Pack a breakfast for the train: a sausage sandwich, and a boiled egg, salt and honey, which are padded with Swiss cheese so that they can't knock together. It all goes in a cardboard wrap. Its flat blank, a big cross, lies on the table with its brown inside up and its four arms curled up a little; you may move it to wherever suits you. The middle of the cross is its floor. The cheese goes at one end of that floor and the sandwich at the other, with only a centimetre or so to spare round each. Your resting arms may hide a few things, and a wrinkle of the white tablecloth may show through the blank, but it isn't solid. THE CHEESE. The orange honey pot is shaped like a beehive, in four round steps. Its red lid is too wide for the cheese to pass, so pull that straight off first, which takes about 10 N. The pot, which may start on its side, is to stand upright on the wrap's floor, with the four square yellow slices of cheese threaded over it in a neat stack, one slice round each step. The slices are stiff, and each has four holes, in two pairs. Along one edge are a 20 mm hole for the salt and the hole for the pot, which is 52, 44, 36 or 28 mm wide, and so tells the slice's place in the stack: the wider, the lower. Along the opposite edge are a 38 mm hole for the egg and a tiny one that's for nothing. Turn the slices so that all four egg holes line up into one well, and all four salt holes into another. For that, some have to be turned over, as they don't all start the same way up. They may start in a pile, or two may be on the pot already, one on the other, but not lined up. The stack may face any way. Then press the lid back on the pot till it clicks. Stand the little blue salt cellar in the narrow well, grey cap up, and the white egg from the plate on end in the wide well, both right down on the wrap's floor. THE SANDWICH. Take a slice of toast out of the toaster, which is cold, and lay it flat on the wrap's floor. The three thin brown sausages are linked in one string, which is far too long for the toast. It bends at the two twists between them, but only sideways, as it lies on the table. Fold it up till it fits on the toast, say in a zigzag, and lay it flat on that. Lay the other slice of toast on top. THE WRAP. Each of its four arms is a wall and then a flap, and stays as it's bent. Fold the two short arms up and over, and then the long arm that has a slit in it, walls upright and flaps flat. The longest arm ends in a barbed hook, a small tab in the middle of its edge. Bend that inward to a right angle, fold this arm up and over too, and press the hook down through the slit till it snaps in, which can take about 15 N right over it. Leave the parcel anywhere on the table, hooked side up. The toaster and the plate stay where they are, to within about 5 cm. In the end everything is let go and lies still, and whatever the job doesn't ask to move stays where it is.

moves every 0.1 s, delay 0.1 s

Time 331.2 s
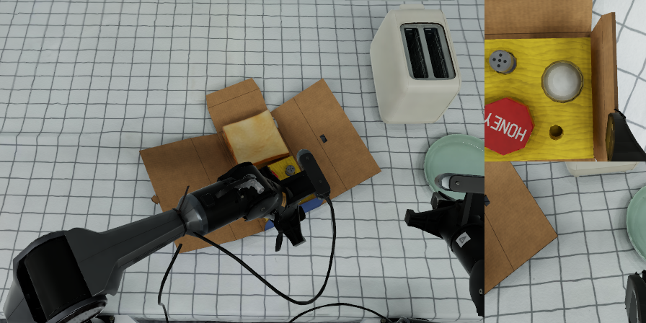C567 R577670307505571570600500492000 L519690306538591515541498409022

L497497504
L497497504
L497497504
L497497504
L497497504
L498497503
L498498503
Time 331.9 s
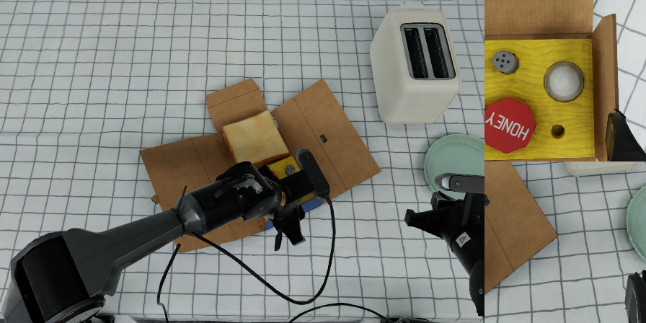C567 R577670307505571570600500492000 L519689307538591515541498409022

hold
hold
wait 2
R484505499499490498500 L499495515505497498478
R469511497498480497500 L499491529508494496478
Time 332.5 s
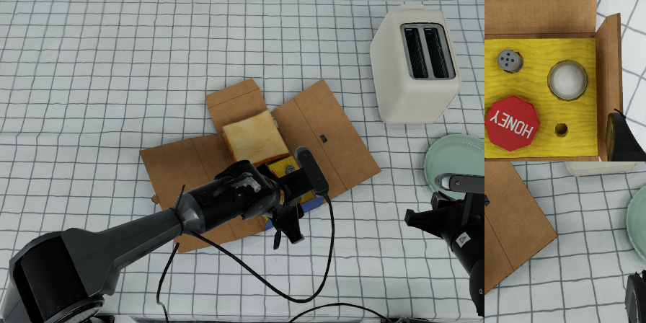C567 R577670307505571570600500493000 L518689307538591516541499409016

R445519495494464495500 L496482552515490493491
R429523493492453493500 L494475569520487490500
R417527491489446492500 L490469579523486488500
R414529489488444491500 L487466583524486487500
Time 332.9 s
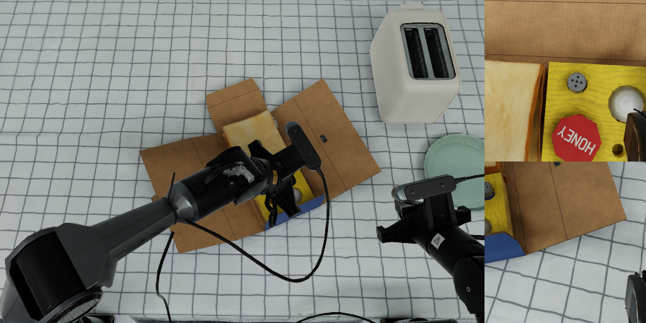C567 R559677306482577561595496532000 L516684324540585534551510414000

R413528489488445492500 L483464582525487487500
R413524491490447493500 L480464580525488488500
R422519494494454495500 L477466578526490489500
R431516495496461497500 L474467577526492489500
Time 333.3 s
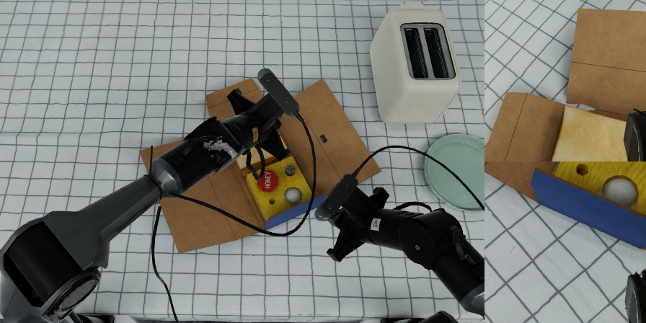C567 R528690301461589524552500585000 L508670354543563565566526430000

R453513501499475499500 L469470575526495490500
R469510507501487501500 L465472573526498490500
R484504508502495501500 L459487568524505492500
R490499508502498501500 L456501564522510493500
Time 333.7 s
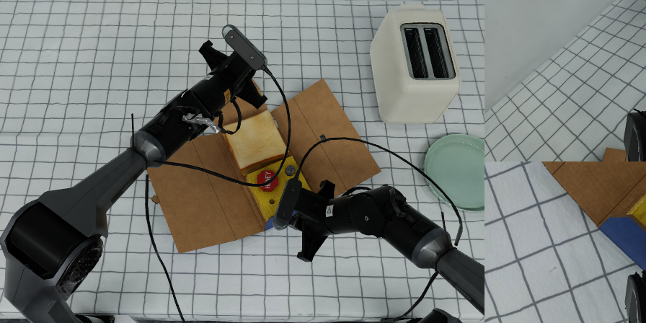C567 R518695301459590513533502594000 L497662376544540580573536442000

R491496511 L457530546512516494500
R490495514 L459553530503521496500
R490496517 L463569508492522495500
R489496517 L467578494486523495500
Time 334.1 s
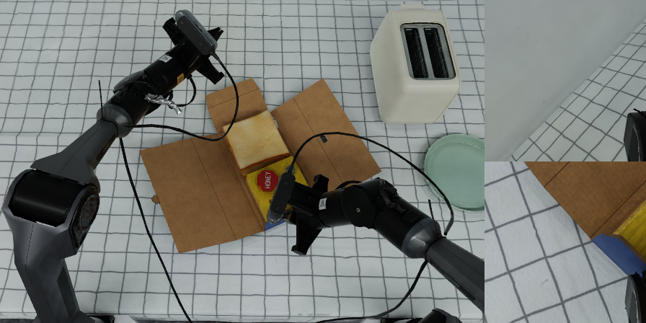C567 R515695304459590513532501595000 L479673393559527576564541435000

R490499518 L471580479481521494500
R490501518 L472580470477520493500
R491505517502500502500 L474575462475517492500
R492507516503500502500 L475572457474516491500
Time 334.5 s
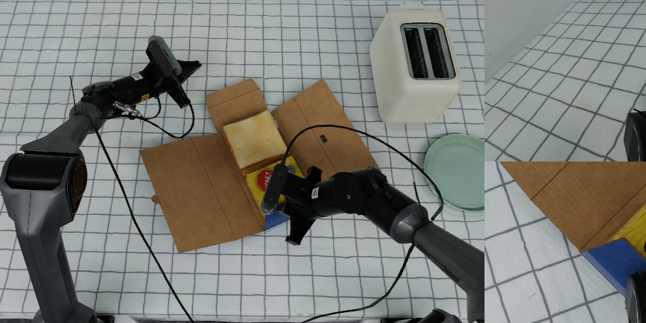C567 R513697308459591511531502595000 L467697387575537555551522417000

R494510512503500502500 L490555466479512492500
R495512509503500502500 L504539477484508493500
R498511506503501501500 L509521487490505495500
R501511502 L510509493495503497500
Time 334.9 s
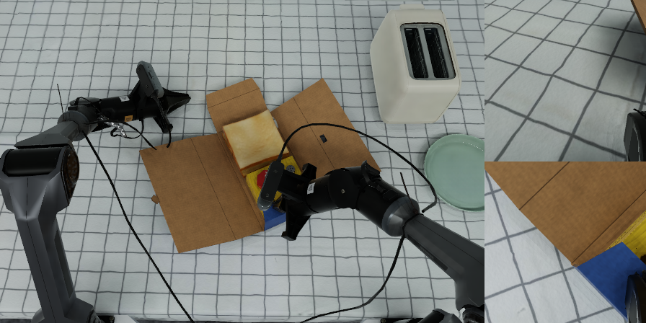C567 R511699310458590512531502595000 L463711379581541542544504410000

R502508500 L508504495497502497500
R502506499 L507504496498502498500
R501498499 L507503496498502498500
R501490499 L507504496497501498500
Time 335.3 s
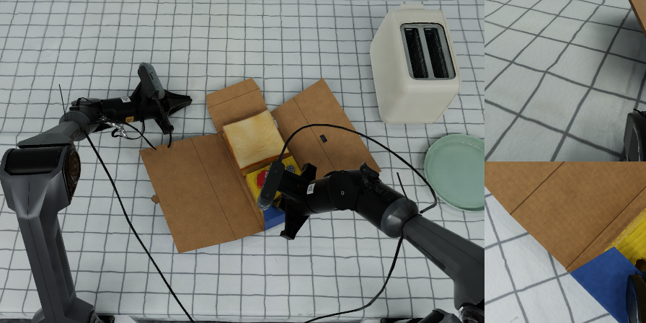C567 R511700311457589515533500595000 L463711379582541541544503410000

R503472499 L507504495497501498500
R505454500500500499500 L507504495497501498500
R531452499502514501500 L506504495498501498500
R557460497503527501500 L506504496498501498500
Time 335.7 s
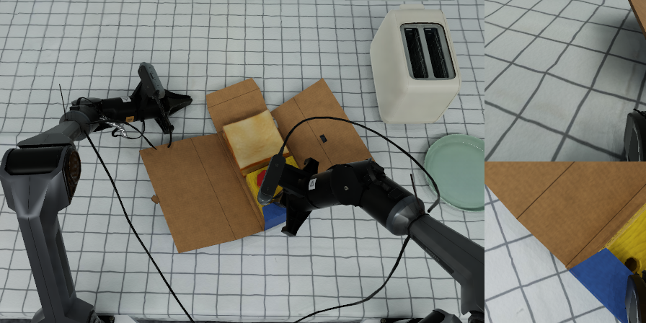C567 R512693311458589514534501594000 L463711379582541541544502410000

R578470495506539503500 L506504496498501498500
R586476493508544504500 L506504495498501498500
R589477493511548505500 L506504495498502498500
R589476495513551507500 L506504495498501498500
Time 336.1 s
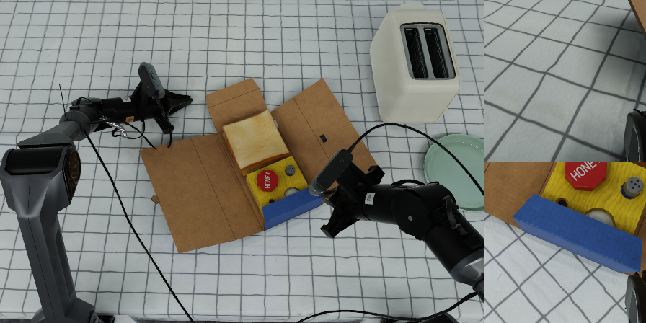C567 R536682310465586536570498572000 L463711379582541541544502410000

R588475496515553507500 L506504495498501498500
R587474495516554507500 L506504495498502498500
R574477496514547506500 L506504496498501498500
R562480496512539505500 L506504496498501498500
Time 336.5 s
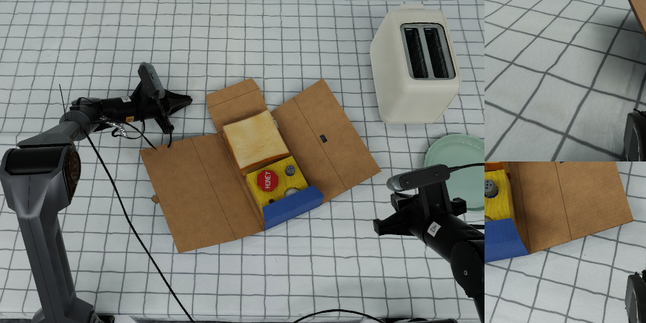C567 R568674308493576565599499512000 L463711379582541541544502410000

R537486498508523502500 L506504495498501498500
R518492500505511500500 L506504495498501498500
R506495501503503499500 L506504495498501498500
R503495501503501499500 L506504496498501498500
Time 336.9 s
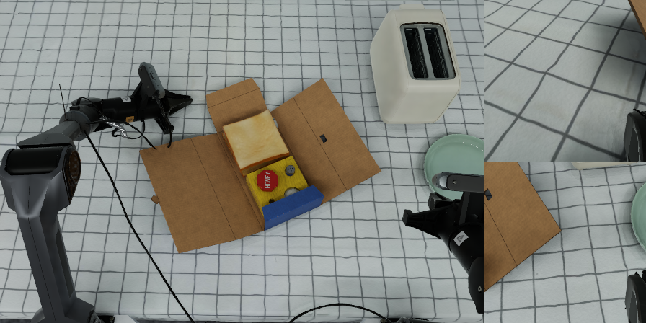C567 R576671307504573568600501493000 L463711379582541541544502410000

R502495501503500499500 L506504496498501498500
R501495501503500498500 L505504496498501498500
R501496501503500498500 L505504496498501498500
R501496501 L505504496498501498500
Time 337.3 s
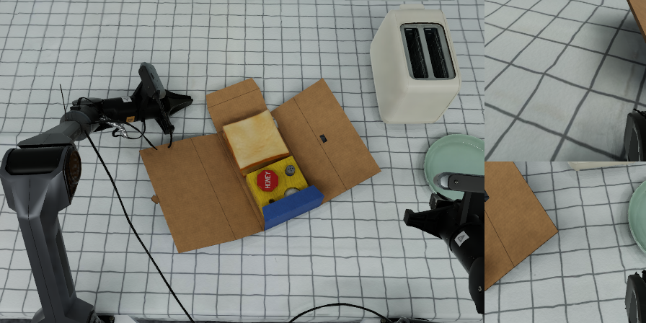C567 R577671307505573568600501492000 L464711379582541540543502410000

R501495501 L505504496498501498500
R501495501 L505504496498501498500
R501495501 L504504496498501498500
R501495501 L504504497
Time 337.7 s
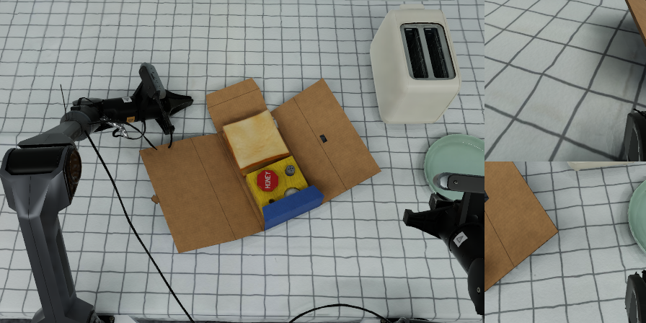C567 R577672307505573569600501491000 L464712378582541539543502410000

R501495501 L502502498
R501495501 L501502499
R501495501
R501495501
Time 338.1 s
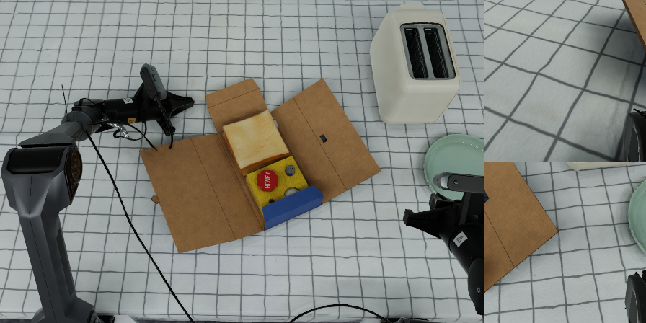C567 R577671307505572569600501491000 L465712378583541539542501409000

R501496501
R501497501
R501497501
R500497501
R500497501
R501497501
R501497501
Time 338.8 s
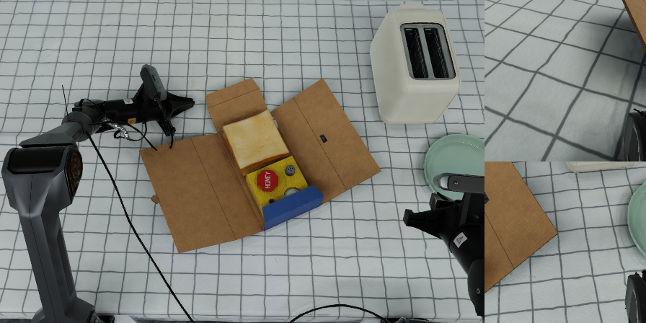C567 R577671307506572569600500492000 L465712378583540539542500409000

R501497501
R500497501 L509500504
R500497501 L518501508
R500497501 L525500513
R501497501 L527499516
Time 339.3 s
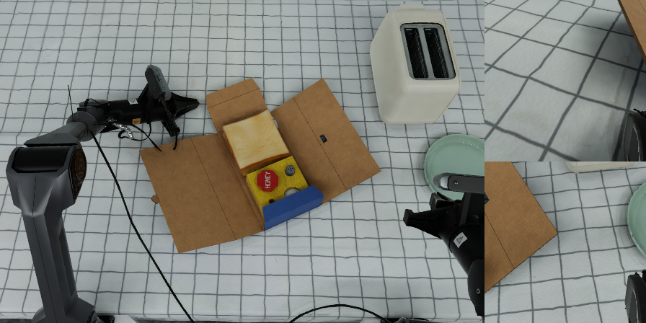C567 R577671307506572569600500492000 L470713378584540537541498409000

R501497501 L522492511
R500497501 L518486505
R500497501 L515481500
R500497501 L514476497
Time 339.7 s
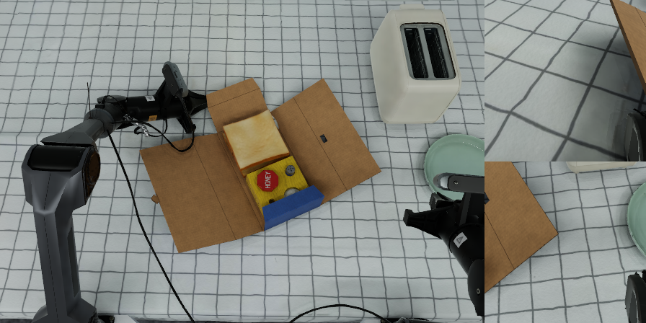C567 R577671307506572569600500492000 L477712380583541537542498409000

R501497501 L515474491
R501497501 L515474487
R501497501 L513475483
R500497501 L512476482
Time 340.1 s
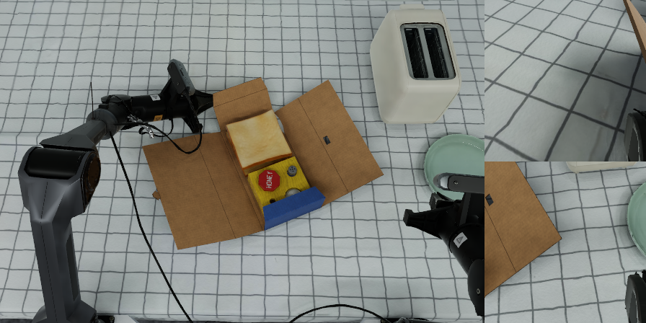C567 R577671307506572569600500492000 L480707376583541538543498410000

R500497501 L512479480
R500497501 L513481480
R501497501 L513484478503501500500
R501497501 L514486478503501500500
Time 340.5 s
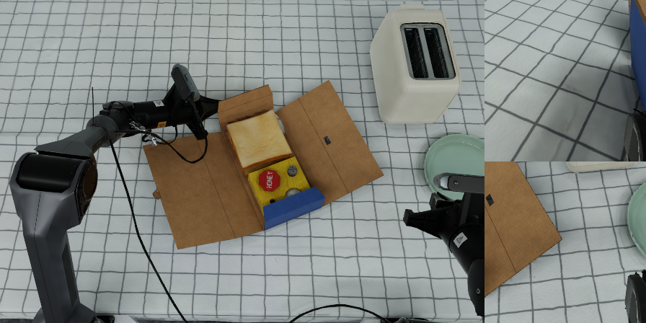C567 R577671307506572569600500492000 L484701369583541538543497410000

R501497501 L510489485503501501500
R500497501 L506491493503501501500
R500497501 L502493498503500501500
R500497501 L502494499503501501500
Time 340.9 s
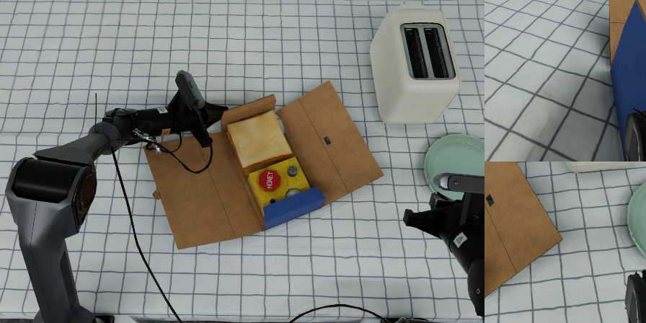C567 R577671307506572569600500492000 L486700365583541538543497410000

R501497501 L502494499503501501500
R501497501 L502494499503501501500
R500497501 L502494499503501501500
R500497501 L502494499503501501500
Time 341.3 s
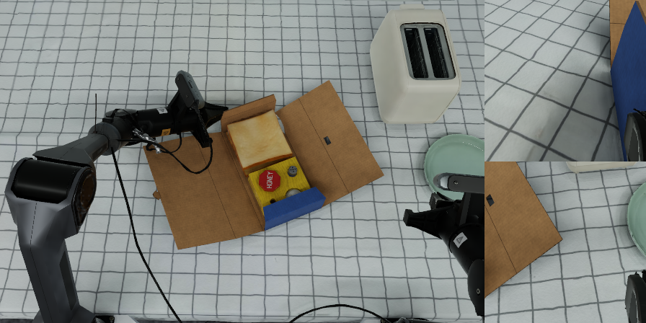C567 R577671307506572569600500492000 L486700365583541538543497410000

R500497501 L502494499503501501500
R501497501 L502494499503501501500
R501497501 L502495499
R501497501 L502494499
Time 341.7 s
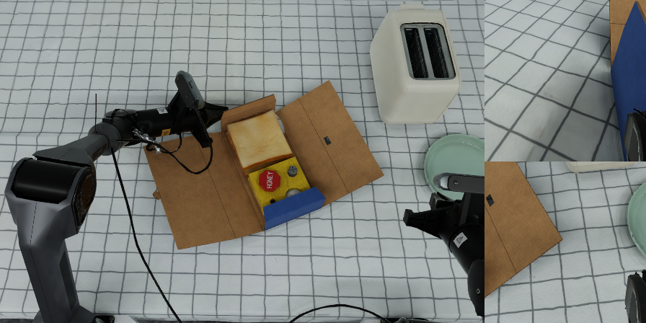C567 R577671307506572569600500492000 L486700365583540539543497410000

R500497501 L502494499
R501507506505494491500 L500486505
R501516511510488482500 L497477510
R502534521514479471500 L501469513504486506500
R502545529516472464500 L504465513506471512500
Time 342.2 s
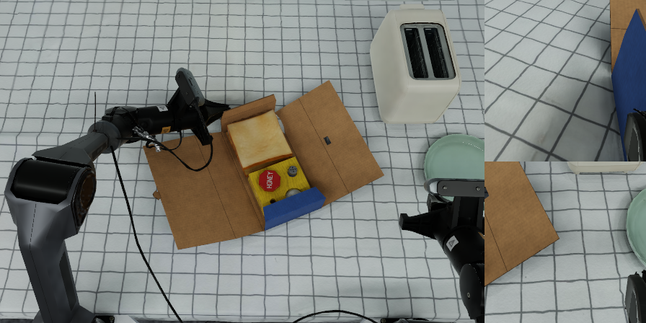C567 R577678309509567574599486501000 L486696367582541540545498411000

R500553534511472470500 L509471516501456520500
R499533524506478483500 L506482512499466515500
R498531524502478493500 L504487513494461516500
R498534523497479507500 L498488519491464512500
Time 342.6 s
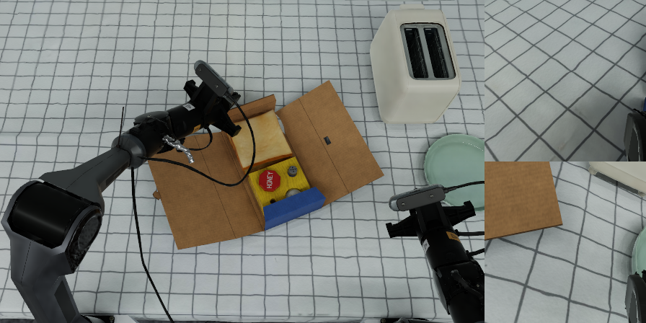C567 R580692318508558581589459521000 L492691370552554566574510434000

R494529516496481510500 L501492513486470510500
R489530514495480518500 L506500507475472506500
R492526516497482524500 L507511502469477502500
R496528520497482531500 L507514498467481499500
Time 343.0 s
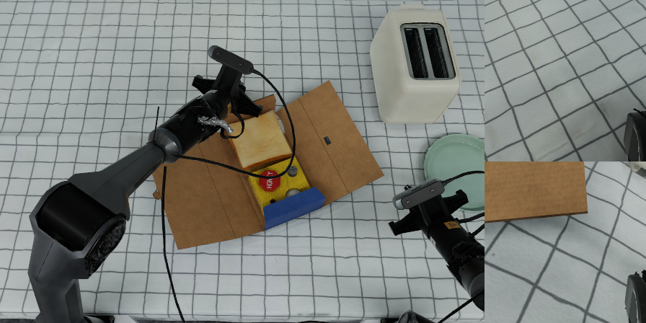C567 R579705323481564575588476542000 L494689375522571566593506463000

R489521518498485527500 L504513494478490500500
R482512516500489519500 L501510493489496501500
R486504509501494510500 L499505493497499502500
R492501505501497504500 L501500494
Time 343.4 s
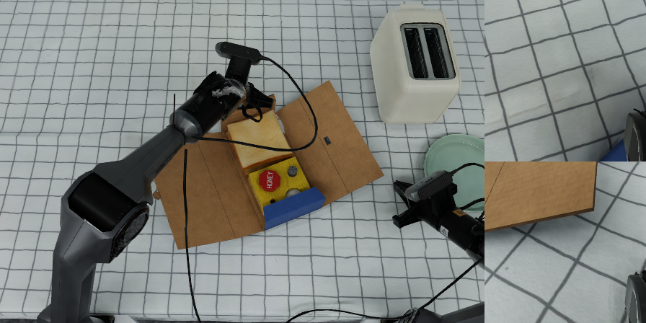C567 R575711328458558569585498553000 L496694373518583553596498471000

R498498504 L503498490
R499498503 L503495488
R500498503 L505498485
R499499502 L506501483
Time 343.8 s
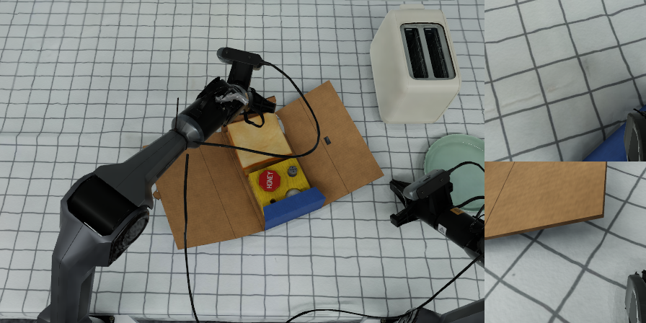C567 R574711328456557569584500554000 L497695369517583553596498472000

R500499502 L506505485
R499499502 L505508487
R499498502 L503510491
R500498502 L502513494
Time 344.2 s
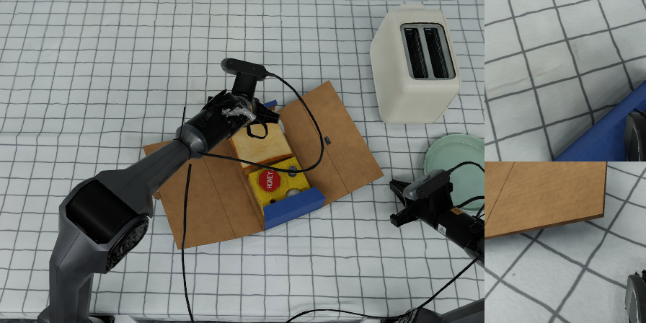C567 R574711328456557569584500554000 L499697365517583553596498472000

R500498502 L499515494
R500498502 L497520492
R499498502 L496521491498502503500
R499498502 L495523490497501504500
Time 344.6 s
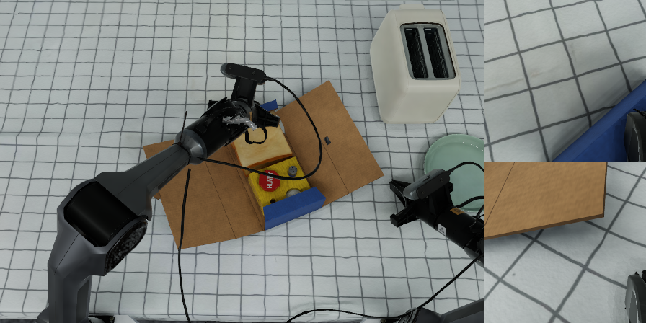C567 R574711328456557569584500554000 L499699365520580556596496472000

R499498502 L494520491497501504500
R500498502 L494518492497501505500
R500498502 L495512492496501505500
R499499502 L495507493496500505500
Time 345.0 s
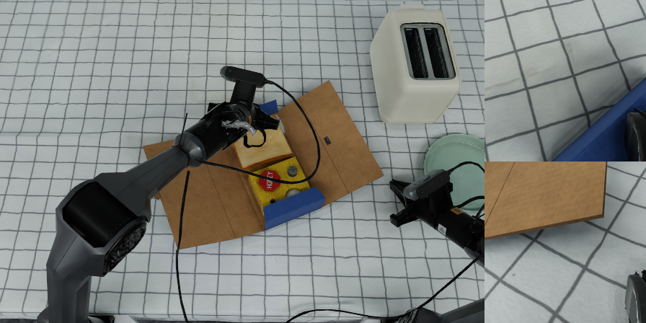C567 R574711328456557569584500554000 L499699365521580557596496471000

R499499502 L496489494496500505500
R499499502 L498470496496500505500
R500499502 L494451495504504505500
R500499502 L490436495513509503500
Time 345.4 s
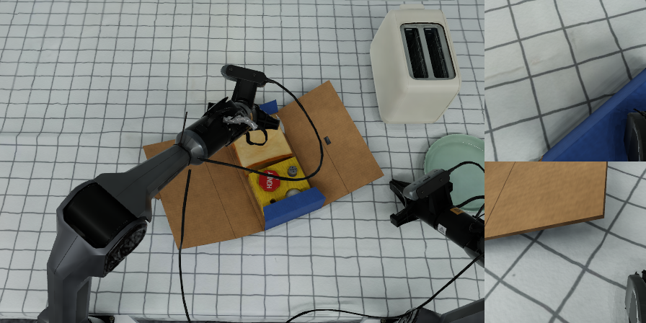C567 R574711328456557569584500554000 L499697363517583553596498472000

R500498502 L473438483522515504500
R500499501 L459446473527519506500
L446464464528521507500
L438476460527521508500
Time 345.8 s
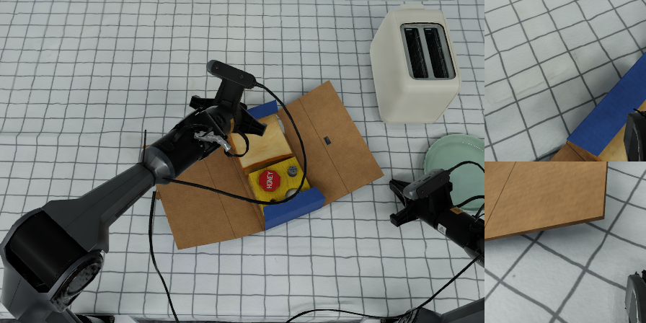C567 R574711328455557569584500554000 L488679354526570566589509456000

L434490456524519507500
L434500453521518506500
L436512452516514504500
L438521452512511503500
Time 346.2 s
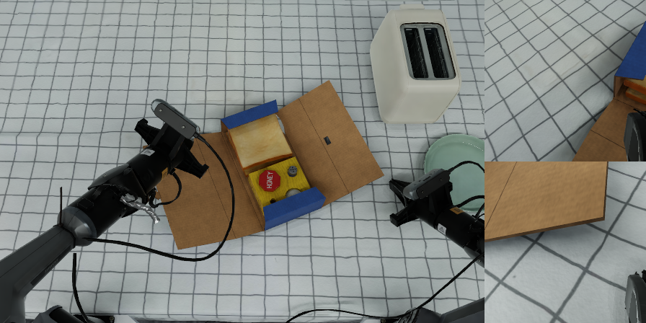C567 R574711328455557569584500554000 L465680338536557574579523443000

L442532455506507501500
L445540456500504500500
L455549462491502494500
L463554467483500488500
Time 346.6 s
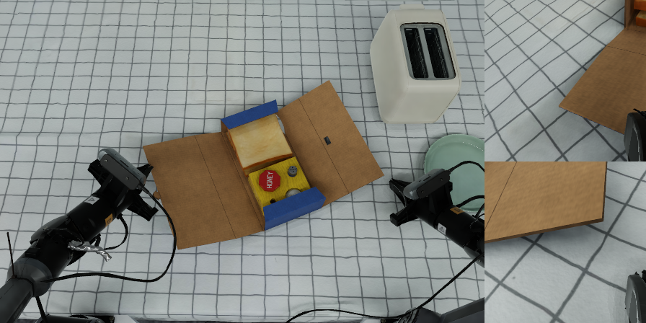C567 R574711328455557569584500554000 L447691325539555574578523442000

L484544483484500487500
L500533495487501488500
L506516502493502493500
L502506504498501497500
